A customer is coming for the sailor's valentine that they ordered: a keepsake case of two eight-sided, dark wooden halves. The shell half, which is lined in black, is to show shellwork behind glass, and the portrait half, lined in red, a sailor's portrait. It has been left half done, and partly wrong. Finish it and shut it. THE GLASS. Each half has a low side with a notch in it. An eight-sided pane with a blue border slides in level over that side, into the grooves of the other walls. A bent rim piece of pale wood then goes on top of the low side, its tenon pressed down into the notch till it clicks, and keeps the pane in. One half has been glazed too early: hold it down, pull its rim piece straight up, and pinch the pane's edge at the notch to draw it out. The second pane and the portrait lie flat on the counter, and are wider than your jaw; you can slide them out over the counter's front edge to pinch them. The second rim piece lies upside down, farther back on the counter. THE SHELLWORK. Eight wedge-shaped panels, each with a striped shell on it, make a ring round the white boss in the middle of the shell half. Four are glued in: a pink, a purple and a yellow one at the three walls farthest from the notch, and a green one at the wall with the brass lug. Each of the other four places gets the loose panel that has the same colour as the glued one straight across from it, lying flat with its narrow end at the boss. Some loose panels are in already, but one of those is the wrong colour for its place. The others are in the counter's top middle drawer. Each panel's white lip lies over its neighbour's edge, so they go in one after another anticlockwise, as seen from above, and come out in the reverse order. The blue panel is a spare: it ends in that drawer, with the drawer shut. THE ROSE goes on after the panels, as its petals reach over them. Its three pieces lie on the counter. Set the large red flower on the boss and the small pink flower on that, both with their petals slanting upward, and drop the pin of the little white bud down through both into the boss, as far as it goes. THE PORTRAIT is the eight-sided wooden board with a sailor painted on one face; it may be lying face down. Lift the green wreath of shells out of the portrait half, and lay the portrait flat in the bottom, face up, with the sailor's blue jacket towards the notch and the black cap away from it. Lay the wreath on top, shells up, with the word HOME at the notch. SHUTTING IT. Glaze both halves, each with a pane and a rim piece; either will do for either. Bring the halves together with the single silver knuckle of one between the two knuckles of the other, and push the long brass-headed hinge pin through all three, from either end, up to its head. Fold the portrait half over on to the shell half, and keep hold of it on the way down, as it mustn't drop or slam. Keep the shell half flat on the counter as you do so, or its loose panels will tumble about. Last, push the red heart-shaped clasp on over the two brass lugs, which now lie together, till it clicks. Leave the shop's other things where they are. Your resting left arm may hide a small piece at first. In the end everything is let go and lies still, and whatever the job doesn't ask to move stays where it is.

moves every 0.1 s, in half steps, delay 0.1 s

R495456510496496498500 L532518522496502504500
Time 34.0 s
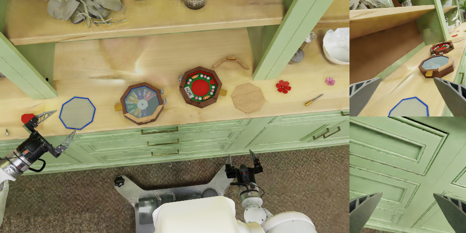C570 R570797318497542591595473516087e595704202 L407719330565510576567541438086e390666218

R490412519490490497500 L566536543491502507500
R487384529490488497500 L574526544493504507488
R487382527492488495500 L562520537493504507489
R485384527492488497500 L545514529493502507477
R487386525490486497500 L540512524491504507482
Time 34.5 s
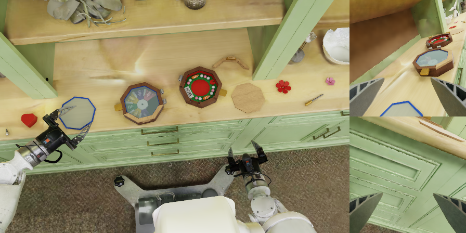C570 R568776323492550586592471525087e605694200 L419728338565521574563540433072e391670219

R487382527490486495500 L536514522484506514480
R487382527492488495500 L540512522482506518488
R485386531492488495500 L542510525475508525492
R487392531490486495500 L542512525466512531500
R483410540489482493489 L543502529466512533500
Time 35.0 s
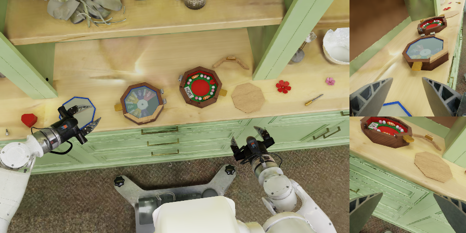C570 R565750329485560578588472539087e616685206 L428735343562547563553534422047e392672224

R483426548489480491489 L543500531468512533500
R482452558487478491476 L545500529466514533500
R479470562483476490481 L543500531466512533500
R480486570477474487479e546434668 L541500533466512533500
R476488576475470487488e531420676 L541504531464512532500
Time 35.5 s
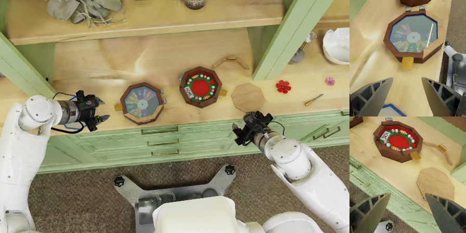C570 R559739339475574562576476560056e624683229 L436739348545583534536518408047e398679245

R484492587472466481493 L541506529464512532500
R470496591464462482500e459462687 L539508528464512534500
R464496607458456479500e432448714 L524502519478508520500e545452581
R463496621452450475500e400432736 L513496511495502506500e509462527
R473494622453450471500e380418732 L490500503
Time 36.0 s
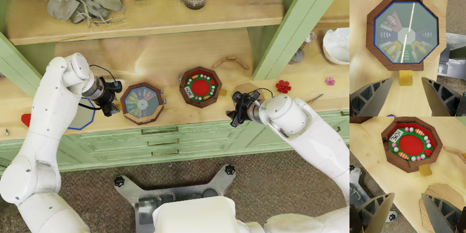C570 R551742351468586540559485580047e622674261 L444741353526596507526500403047e410673272

R483486621455450467500e361406722 L496500500
R503478603465460468500e374406677
R519470581477474471500e398416624 Le494476501
R522470553494492481500e448450557 Le494476501
R512490519501500494500 L492500499
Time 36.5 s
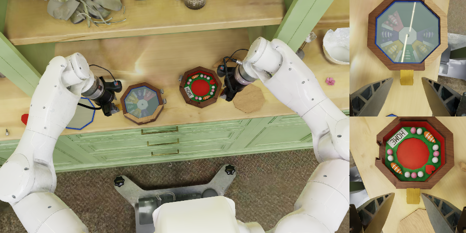C570 R546742368474596509534500594047e603664293 L444741353526596507526500404047e409670272

hold
hold
hold
hold
hold
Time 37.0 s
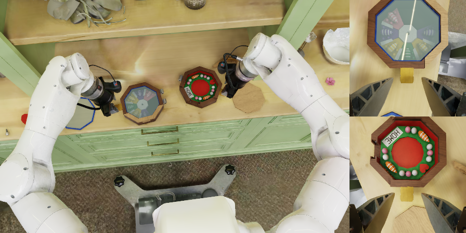C570 R547741369476597509534500594047e602663294 L443741353525597507526500404047e409669272

hold
hold
hold
R498514498 L500512500
R498526498 L500522500
R498526498 L500524498
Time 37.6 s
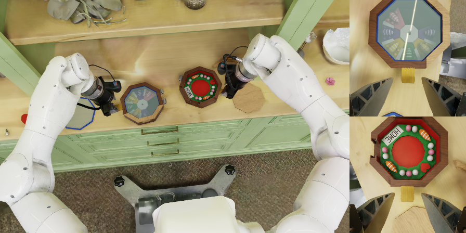C570 R547743369476597509534500594047e602663294 L443742353525597508527501404047e409669272

R498518500 L500522498e502490504
R496514502 L500518498e500486504
R498514502 L494514499
R498514502 L496514500
R498512502 L500514500
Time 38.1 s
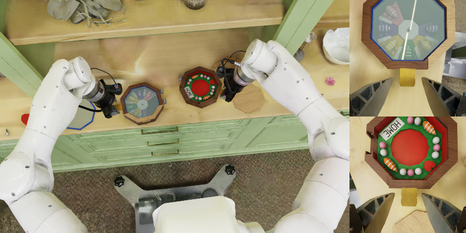C570 R547748369476597509534500594047e601666294 L443747353525597507527500404047e409668272

R498506502 L500512498
R498504504 L500510498e502488504
R498506504 L500512498e501484506
R498504502500500500460 L494506499500502502460
R498500502500500500460 L496502500500502500460
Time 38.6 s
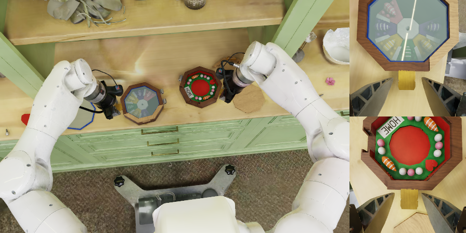C570 R547750369476597509534500594040e601667294 L443749353525597507526500404040e409667272

R500498502500500500468 L500500500500500500468
R500498502500500500475 L500500500498500500475
R500498502500498500475 L500500500498500500475
R500498502500500500475 L500500500500500500475
hold
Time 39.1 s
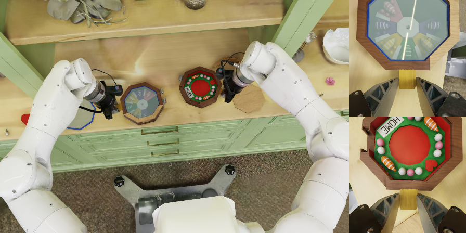C570 R547750369476597508534500594026e600667294 L443749353525597507526500403026e409666273

hold
hold
hold
R496498504502490500490 L504500515500506500490
R493498507502480500490 L511500529500512500490
R493498509500474500490 L518500540500516500490
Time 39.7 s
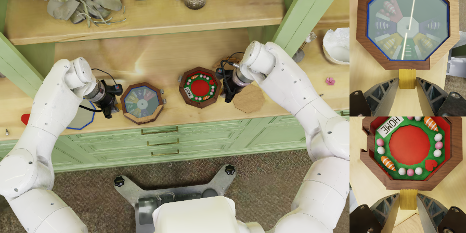C570 R546750369475597508530500596026e599666295 L443749354525597506523500403026e410666274

R497498512500478500490 L518500538500514500490
R499498508500486500490 L511500525500508500490
R497500506500488500490 L510500519502508500490
R497500506500488500490 L508500519502508500490e526482523
R498500504500488500490 L510500521500508500490e530482523
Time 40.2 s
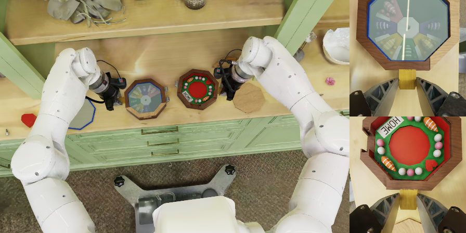C570 R545750371474597504514500599026e595665298 L446749361526596503513500401026e419666282

R500498504500490500490 L506500519500506502490
R500498502500492500490 L505500513
R497500506500486498490 L503500506
R495500508500478500490e474484517
R493500509500476500490e468482519
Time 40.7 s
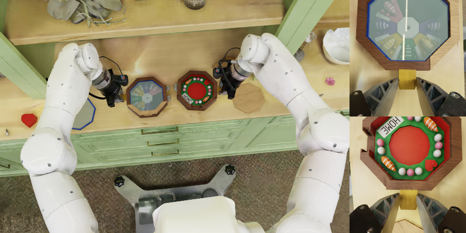C570 R544750372474596501503500600026e592664299 L447749364526596502510499401026e424664286

R501498512500478498490
R501498506500486498490 Le500488502
R502500502 Le500488502
hold
hold
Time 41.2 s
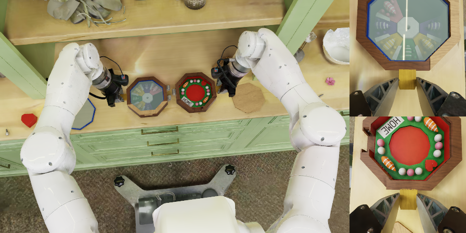C570 R543750373474597497491500600026e587662302 L447749364526597502510500401026e424662286

hold
hold
R496500500 L504500498
R492500499 L508500499
R486500498 L510500501
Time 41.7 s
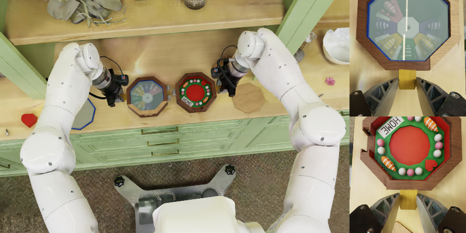C570 R543750373474597497490500599026e587662302 L447749364526597502510500401026e424662286

R484500498 L514500502
R490500499 L514500500
R494500499 L514500500
R496500500 L512500499
R496500500e498490502 L508500499e502490502
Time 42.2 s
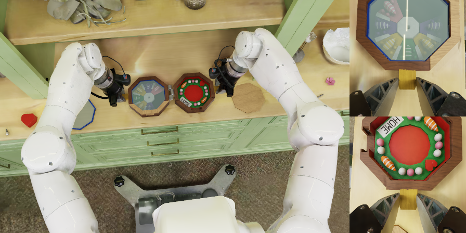C570 R541750373475597497490500599026e586662303 L449749364526597503510500401026e425662286

R496500500e498490502 L506500499e502490502
hold
L504500498
L504500498
hold
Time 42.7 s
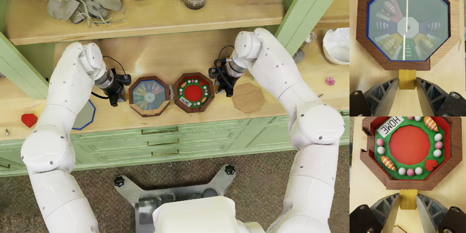C570 R541750373475597498490500599026e586661303 L450749364526597503511500401026e425661286

hold
hold
hold
R500498500500498500517
R500498500500498500517
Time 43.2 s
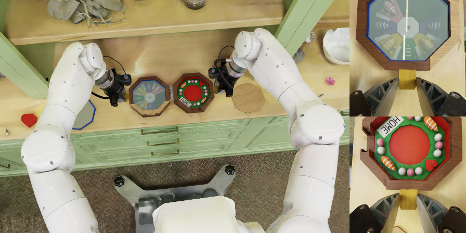C570 R541750373474597497490500599027e586661303 L450749364526597502510500401026e425661286

R500500500500500500514
hold
hold
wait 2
R504468500500502500500
R506436501500504500500
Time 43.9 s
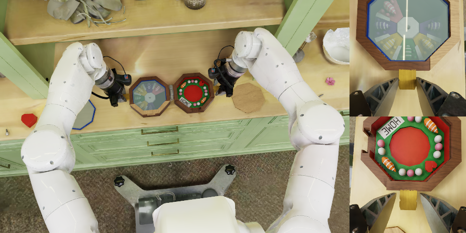C570 R541749373474597497489500599041e587661302 L450749364526597502510500401026e425661286

R524436503508522503500
R542458499513538506500
R563480491514548504500
R562488487513552506500
R564494485515554506500
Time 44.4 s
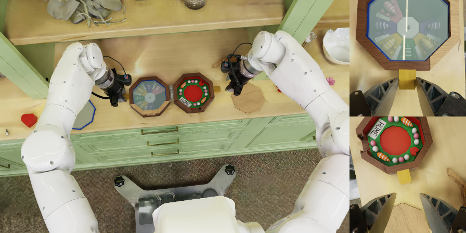C570 R552739373474596513521492597041e603657293 L450749364526597502510500401026e425661286

R566496487515554506500
R564498485513552506496
R566500485513554506500
R566500485516554504494
R568502485516554504500
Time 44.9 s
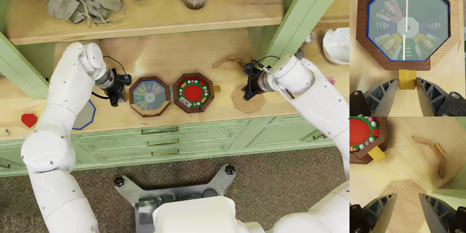C570 R569738371483591538567482572037e619662275 L450749364526597502510500401026e425661286

R570502486514554504500
R572502486514556504500
R570500488516556504500
R570500488514556504500e515484469
R570500488514556504500e510484479
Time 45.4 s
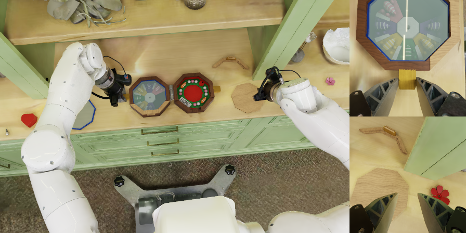C570 R588739368504584554594479526035e626663263 L450749364526597502510500401026e425661286

R572498490516556504500
R570500488516554504500
R570502486514554504500
R568500487513556506500
R568500489515556506500
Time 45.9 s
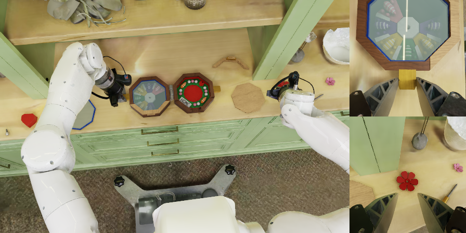C570 R607738365530577556595483473035e627662260 L450749364526597502510500401026e425661286

R567508491516556504500
R568518489514556504500
R565528491513556506500
R565534491513554506500
R555534492511546505500
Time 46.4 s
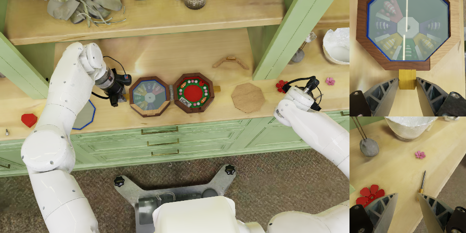C570 R625742363553572545569493428035e625667264 L450749364526597502510500401026e425661286

R547532493510538503500
R531520495506524501500
R518512498504514500500
R510504501504508500500
R504500502
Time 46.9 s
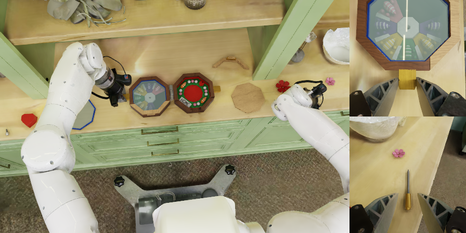C570 R633748361561571535550499413035e622672267 L450749364526597502510500401026e425661286

hold
hold
R502496502
R500496502
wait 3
R500512500500498500500
R500524500
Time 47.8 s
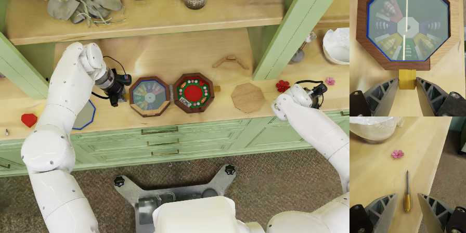C570 R633748361562570535549500413035e622672268 L450749364526597502510500401026e425661286

R500526498498498500500
R500522496
R500518498500496500500
R500518498
R502518496
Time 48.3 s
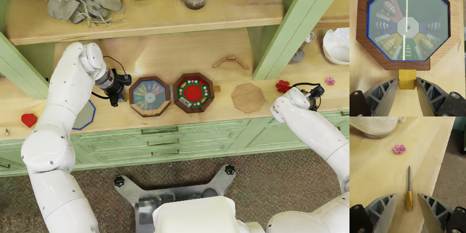C570 R633753361561571536551500414035e621673268 L450749364526597502510500401026e425661286

R502516498
R500514498
R500512498
R500508498500498500466
R500506498498498500466
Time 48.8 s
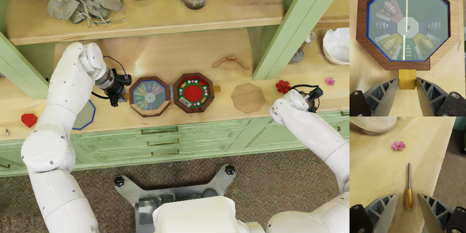C570 R633756361561571536551500414027e621674268 L450749364526597502510500401026e425661286

R502502496498500500480
R502502498500500500491
R500502498500500500491
R500502498500500500491
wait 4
R500472498
R500442498
R479424504502494500491
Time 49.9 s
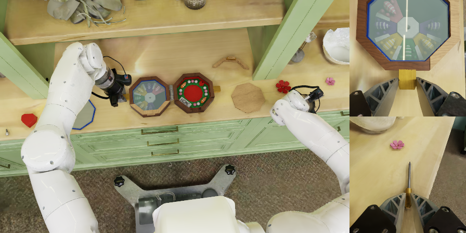C570 R633753360561571536552499414010e622673267 L450749364526597502510500401026e425661286

R457426503502490500491
R438448497502486502491
R432460497502484502491
R430468492502482500491
R428476494502482500491
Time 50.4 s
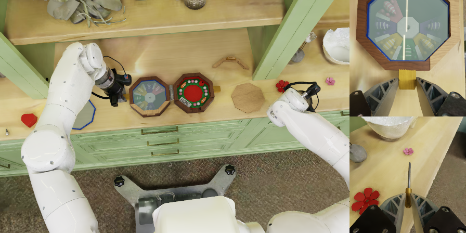C570 R621741358556571542560499420010e624669265 L450749364526597502510500401026e425661286

R428486492502482500491
R427490490502482500491
R425494488500482500491
R423498488500482500491
R423498490500482500491
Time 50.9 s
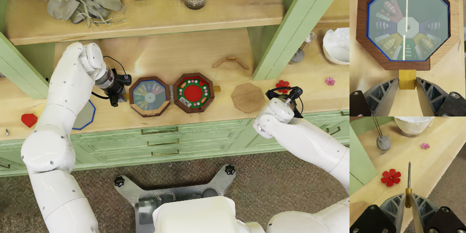C570 R603738355549571551572500430010e624669265 L450749364526597502510500401026e425661286

R453500493500490500491
R452498495500490500491
R441496491500486500491e492502515
R421498489502480502491e490498521
R454494497502488500491
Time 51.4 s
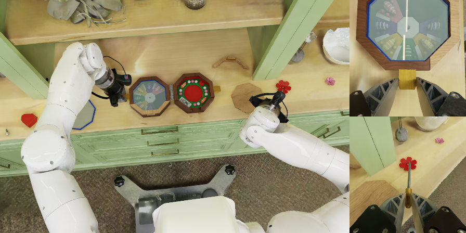C570 R588739352543571556580500439010e621671268 L450749364526597502510500401026e425661286

R454494495502488500491
R440494493502486500491
R423496490500482500491e481466548
R454492497502488498491e486468537
R454488501502488498491
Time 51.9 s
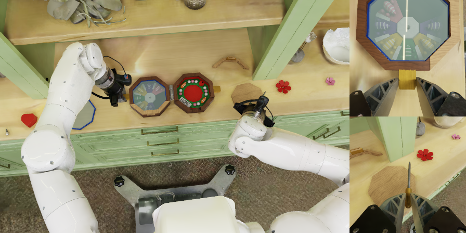C570 R574739349536572560586500449010e619668275 L450749364526597502510500401026e425661286

R438492495502486500491
R422492492502482500491
R454494495502488500491
R456492497502488500491
R438494493502486500491
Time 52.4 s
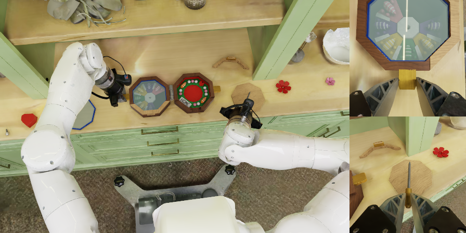C570 R561739347529571564591500459010e614663283 L450749364526597502510500401026e425661286

R422492492502482500491e456472550
R454492497502488498491
R454492499502488498491
R438494493500486500491
R426494492502482500491
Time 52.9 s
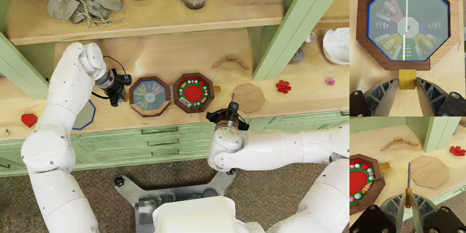C570 R547739345521571567595500470010e606659291 L450749364526597502510500401026e425661286

R456494497502490500491
R454494495502490500491
R438494493502486500491e456478531
R425494490502482500491e448478533
R456492499502488500491
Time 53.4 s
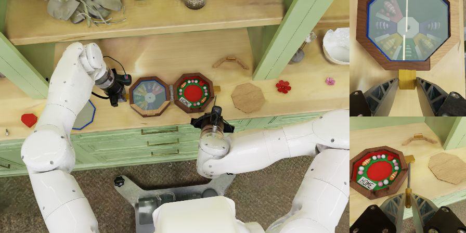C570 R532739342512571569598500482010e596656298 L450749364526597502510500401026e425661286

R456494497502488500491
R440496493502486500491e451478525
R423496490500482500491e436474529
R456492501502488498491
R456496501502490498491
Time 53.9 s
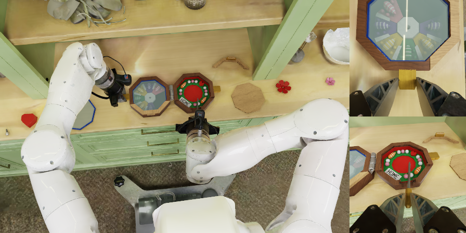C570 R518739339504572570600501494010e585653303 L450749364526597502510500401026e425661286

R440502495502486500491e446482516
R427502490502482500491e438476517
R456496499504490498491
R464502500502492500491
R464510498500492500491e463482506
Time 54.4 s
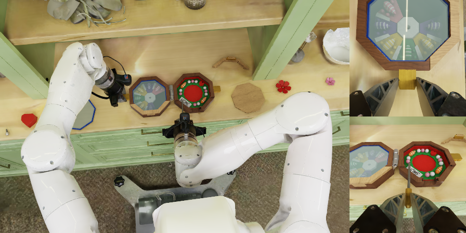C570 R505740337497571570600500505010e575650307 L450749364526597502510500401026e425661286

R464512496500492500491e457478505
R469502505504492500491
R481500504
R489506505
R493512505e476482501
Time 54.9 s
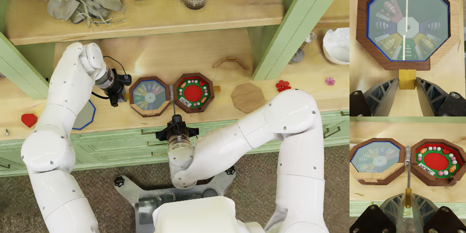C570 R499742336493571570599500510010e568648308 L450749364526597502510500401026e425661286

R496514504e472476501
R499506510
R499508508
R497510506
R496506504e482488500
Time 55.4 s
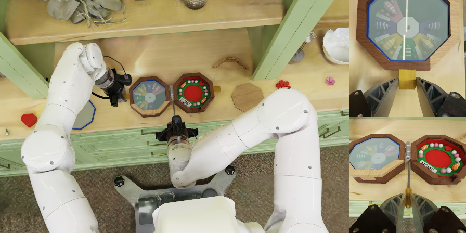C570 R499746337493571570600500510010e565646308 L450749364526597502510500401026e425661286

R496500504e484484500
R495494508
R497496506
R498496504
R498496504
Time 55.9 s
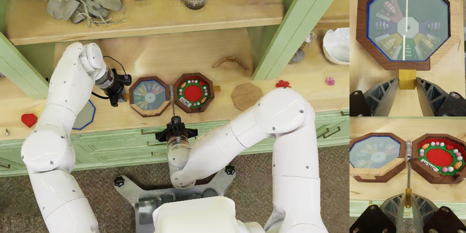C570 R498747337493571570599500510010e563645308 L450749364526597502510500401026e425661286

R498496502
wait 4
R498502504
R497506508500498500491
R499506512
R503506512
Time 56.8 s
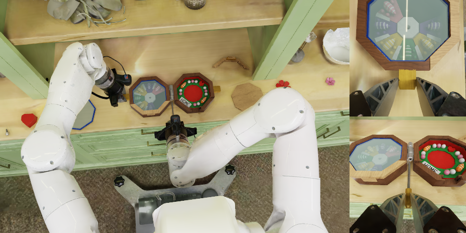C570 R497747338492570571599501511010e562644308 L450749364526597502510500401026e425661286

R504504515e498490500
R503504512e496490500
R502498516
R502500516
R501502510
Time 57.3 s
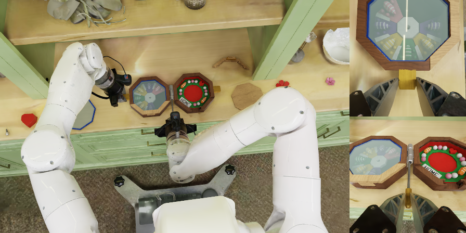C570 R497747341492571570599501511010e562644308 L450749364526597502510500401026e425661286

R502502504
hold
hold
R499502506
R499502512
R499502512
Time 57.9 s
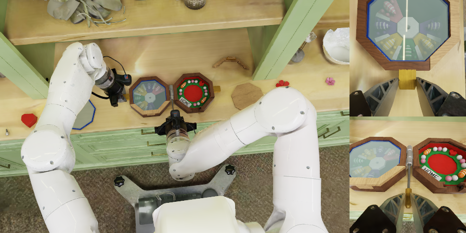C570 R497747343492570570599500511010e563643308 L450749364526597502510500401026e425661286

R499502510
R499502512
R499502512
R499500512
R499500512
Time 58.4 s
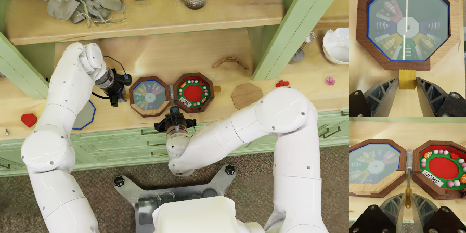C570 R497747346492570571599500511010e563644308 L450749364526597502510500401026e425661286

R499500510
R499500512
R498500514
R499500512
R499500512
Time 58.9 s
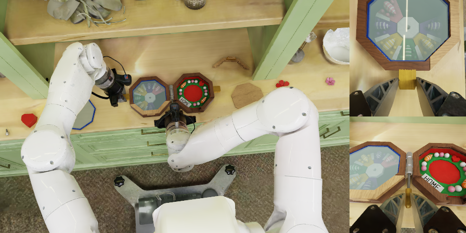C570 R497747349492571570599500511010e564644308 L450749364526597502510500401026e425661286

R499500512
R499500512
R499500512
R498500514
R499500512
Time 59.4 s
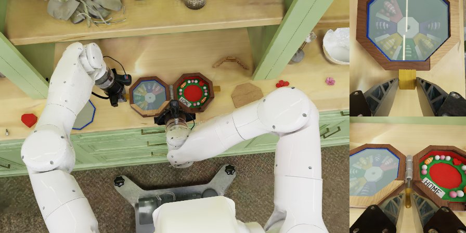C570 R497747352492571570599500511010e564644308 L450749364526597502510500401026e425661286

R499500512
R498500514
R499500512
R499500512
R498500514
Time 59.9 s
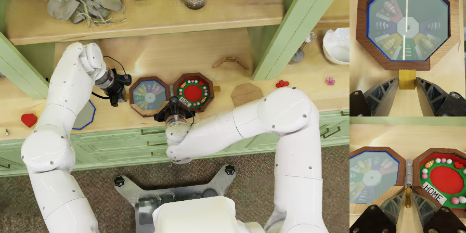C570 R496747355492571570599500511010e565644308 L450749364526597502510500401026e425661286

R498500514
R498500514
R498500514
R499500512e508510501
R499498510e508510501
